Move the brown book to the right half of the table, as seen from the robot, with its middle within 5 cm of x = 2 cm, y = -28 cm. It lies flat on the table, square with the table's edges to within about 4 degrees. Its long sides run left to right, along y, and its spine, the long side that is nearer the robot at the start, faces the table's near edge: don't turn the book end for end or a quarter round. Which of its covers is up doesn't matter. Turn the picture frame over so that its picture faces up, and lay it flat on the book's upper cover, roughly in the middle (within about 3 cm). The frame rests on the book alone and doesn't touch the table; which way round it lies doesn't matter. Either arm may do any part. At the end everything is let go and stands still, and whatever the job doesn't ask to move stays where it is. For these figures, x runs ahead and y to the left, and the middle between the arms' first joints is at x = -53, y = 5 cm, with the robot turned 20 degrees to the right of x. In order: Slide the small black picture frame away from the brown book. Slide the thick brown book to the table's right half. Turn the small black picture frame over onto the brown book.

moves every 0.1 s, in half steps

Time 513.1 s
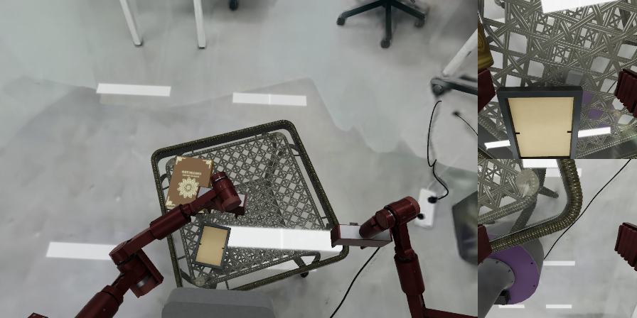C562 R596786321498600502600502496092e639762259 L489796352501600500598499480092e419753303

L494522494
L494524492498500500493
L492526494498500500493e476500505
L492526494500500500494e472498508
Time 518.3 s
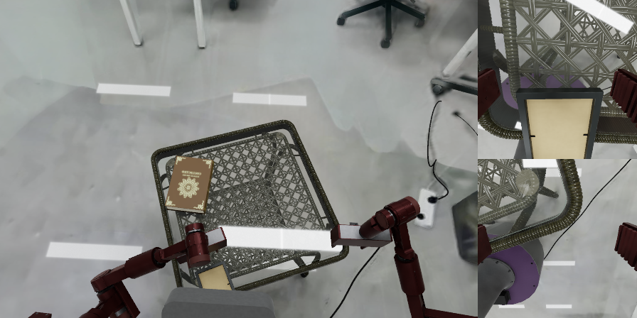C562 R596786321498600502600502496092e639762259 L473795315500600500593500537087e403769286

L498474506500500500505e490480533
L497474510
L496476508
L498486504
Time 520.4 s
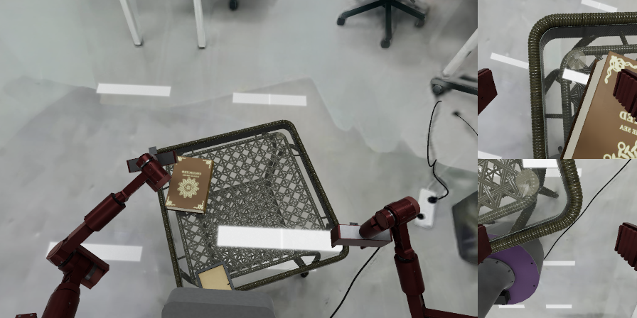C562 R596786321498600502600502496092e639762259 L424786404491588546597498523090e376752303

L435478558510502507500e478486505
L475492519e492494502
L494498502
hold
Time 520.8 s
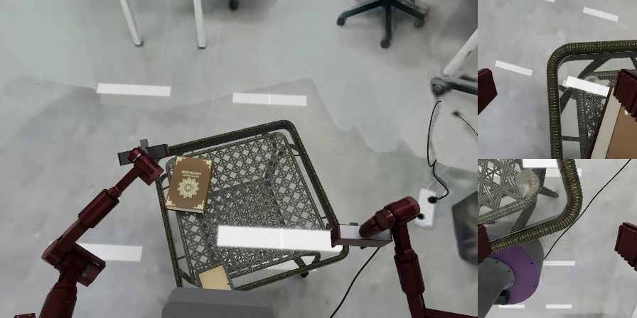C562 R596786321498600502600502496092e639762259 L417784409489587549597499523090e373750304

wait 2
L502510500
L502522500
L502526500
L502526498
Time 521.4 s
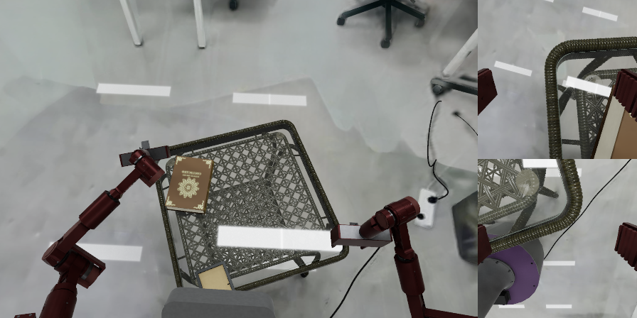C562 R596786321498600502600502496092e639762259 L418788409489586549598499522090e373751303

L502526498
L502526500
L502526500
L502524498
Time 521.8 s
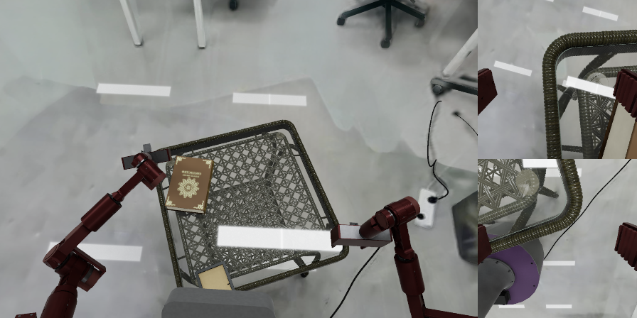C562 R596786321498600502600502496092e639762259 L418793409489586549597499522090e374753301

L502524498
L502526500
L502526500
L502526498
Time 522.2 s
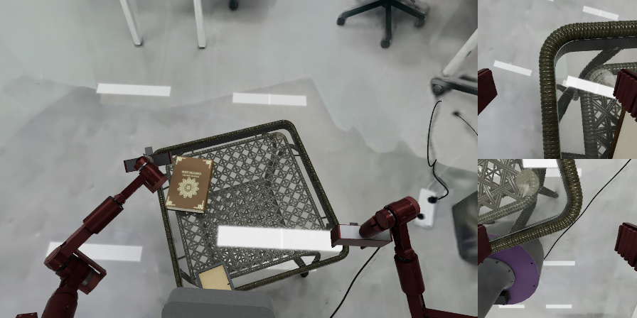C562 R596786321498600502600502496092e639762259 L418799409489586549597499522090e374754300

L502524498
L502526498
L504524498
L508524498
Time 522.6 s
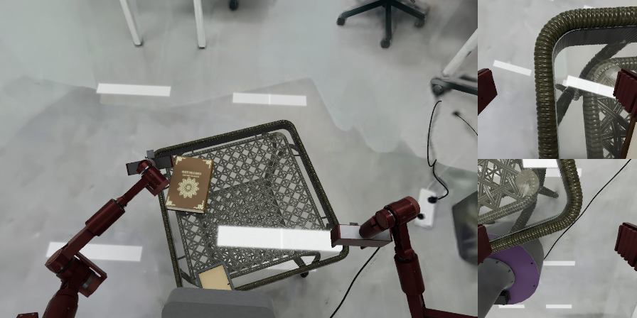C562 R596786321498600502600502496092e639762259 L419804408489586549597499522090e375756299

L518514499
L524506497
L524500503500504500500
L527500509500510500500
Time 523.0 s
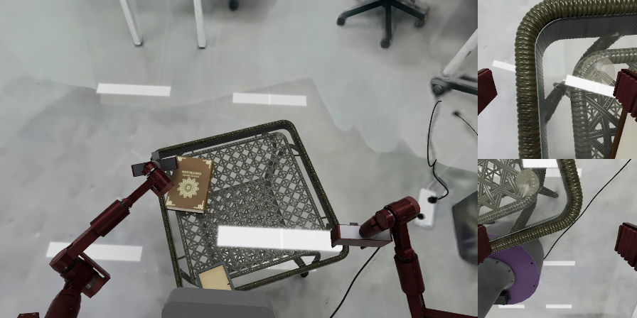C562 R596786321498600502600502496092e639762259 L424806408490587549598499521090e377756299

L527500511500512500500
L525498509500510500500
L526500507500510500500
L528500506500512500500
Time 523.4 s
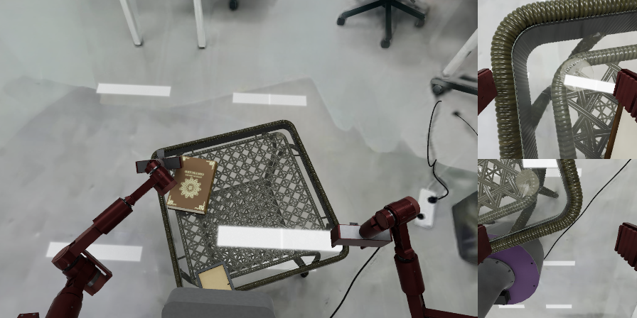C562 R596786321498600502600502496092e639762259 L429805410494586550599500513090e379755301

L530500506500512500500
L528500506500510500500
L528500506500510500500
L528500506500512500500
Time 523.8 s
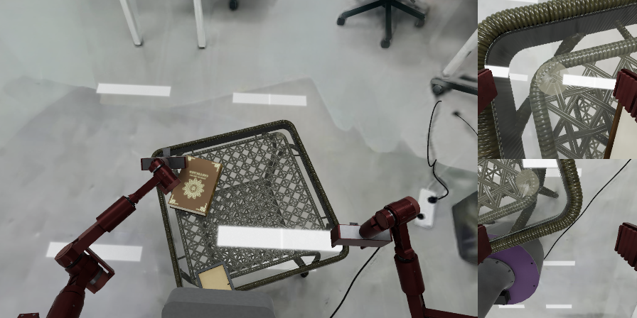C562 R596786321498600502600502496092e639762259 L434805412497586550600500505089e381754302

L530500504500512498500
L528500504500510498500
L528500504500510500500
L530500502500512500500
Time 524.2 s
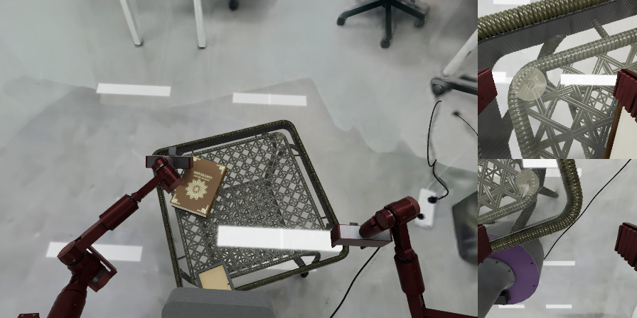C562 R596786321498600502600502496092e639762259 L440805413502586551600500496089e383753303

L532500500500512500500
L528500500500510500500
L530500500498510500500
L530500500500512500500
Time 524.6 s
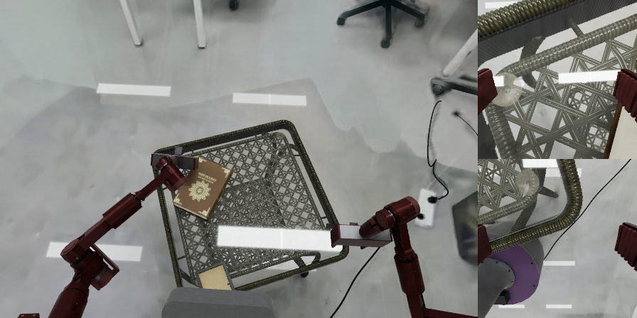C562 R596786321498600502600502496092e639762259 L446805413506586550599500488089e385753305

L528500500500512498500
L526500501500510500500
L530500498500510500500
L532500498500512500500
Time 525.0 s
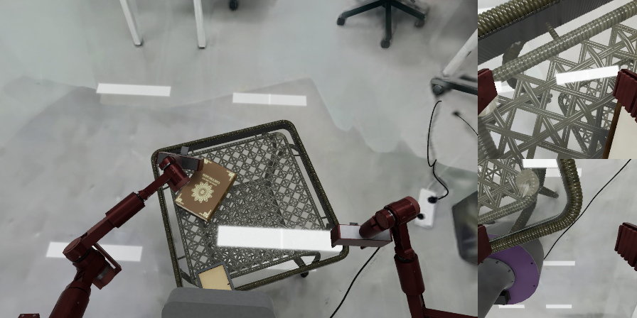C562 R596786321498600502600502496092e639762259 L452805413510586550598500480089e387752306

L528500498500512500500
L528500496500510498500
L530500494500510500500
L530500494498512500500
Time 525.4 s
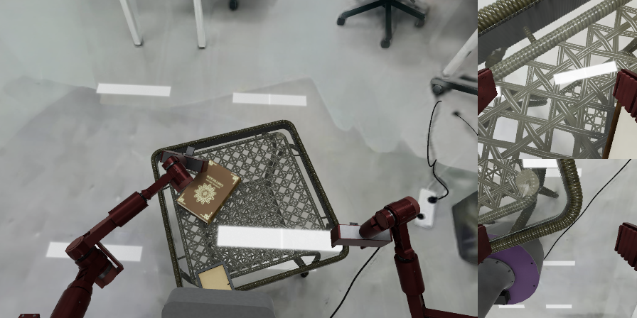C562 R596786321498600502600502496092e639762259 L458805413514586549596500472089e389751306

L528502496498510500500
L526500495500510500500
L528498494500512500500
L530500494500512500500
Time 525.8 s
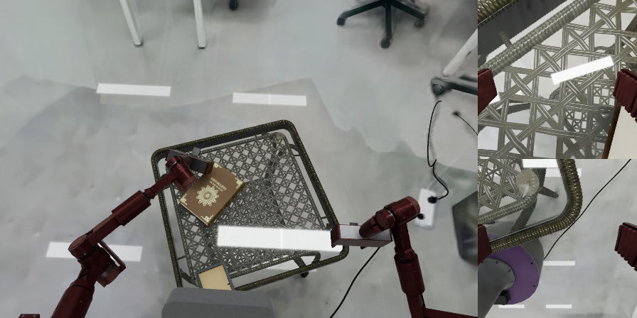C562 R596786321498600502600502496092e639762259 L464805412518587547593500464089e391750307

L528502492500510498500
L528502492500510500500
L528500492500512500500
L530500490500512500500
